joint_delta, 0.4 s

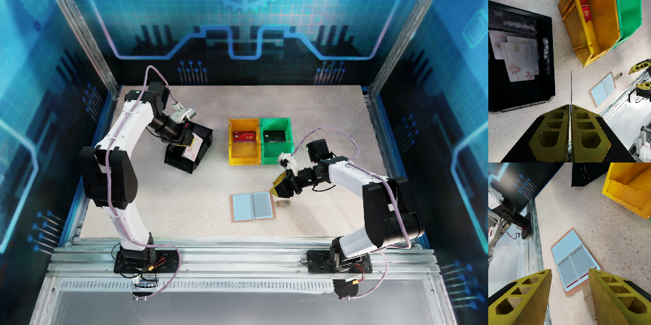R joints 14 86 41 -27 -56 -29, 226 -105 93, -4 85 -53, 78 -30 -55, 44. L joints -6 106 93 -71 31 13, 353 179 161, 3 -52 -86, -37 -80 47, 0. Camera -172 2 942, 50 0 -87, 0 -100 1

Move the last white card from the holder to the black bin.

R500512525465534657488 L520639680382423586499
